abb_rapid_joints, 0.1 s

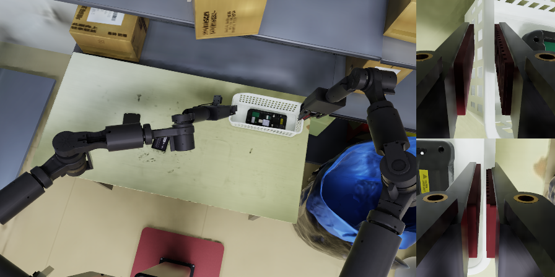R joints -1 49 -19 -34 131 70 8, 656 -384 85, 5 15 -99, 1 -99 -15, 3. L joints 9 98 -17 -37 -52 47 -85, 650 -127 50, 50 -38 -78, -1 -90 43, 14. Camera 149 -137 1238, 29 6 -95, 21 -98 0
T_ROB_R: MoveAbsJ [-0.8,49.2,-18.9,-34.1,130.7,70.4,8.3], vmax, fine, tool0;
T_ROB_R: g_MoveTo 3.3;
T_ROB_L: MoveAbsJ [8.8,98.3,-17.2,-37.4,-51.6,46.8,-85.3], vmax, fine, tool0;
T_ROB_L: g_MoveTo 13.5;

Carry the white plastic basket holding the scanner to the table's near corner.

T_ROB_R: MoveAbsJ [0.1,48.9,-18.9,-34.1,130.5,71.4,8.0], vmax, fine, tool0;
T_ROB_R: g_MoveTo 0.0;
T_ROB_L: MoveAbsJ [8.2,97.7,-17.6,-38.6,-51.7,48.0,-85.4], vmax, fine, tool0;
T_ROB_L: g_MoveTo 7.3;
